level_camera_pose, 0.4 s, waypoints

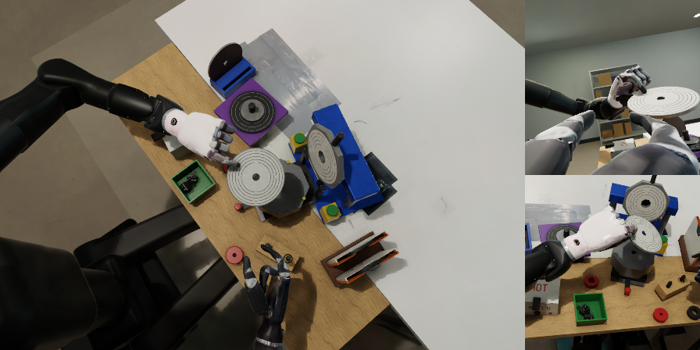R -22 705 43, -45 -45 78, 81 18 57, 31, tips -19 82 182, -20 131 191, -27 87 128, -44 92 126, -64 97 121. L -59 690 215, 79 47 -40, 30 -86 -42, 5, tips -2 110 161, -4 144 167, 13 111 115, 30 104 112, 46 110 111. Camera 917, -1 96 27, 100 1 0
R494676261455455578581518557031t500500500i500500500m500500500r500500500l500500500 L485672304579547460530414458005t500500500i500500500m500500500r500500500l500500500

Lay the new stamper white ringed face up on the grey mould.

R490677264482445581572548549028 L485672304579547460530414458000i500501500
